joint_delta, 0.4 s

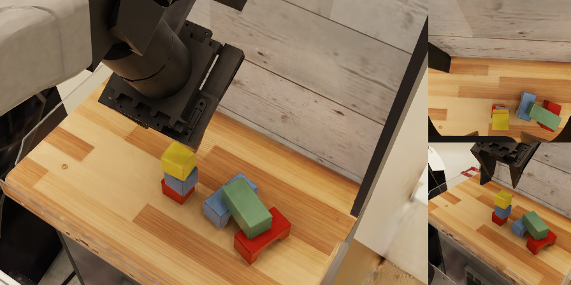R joints 4 73 61 -50 0 2, 270 21 135, 47 3 -88, 5 -100 -1, 57. Camera -1 -213 606, 49 32 -81, 55 -83 0

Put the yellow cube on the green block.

R504516484491506508500
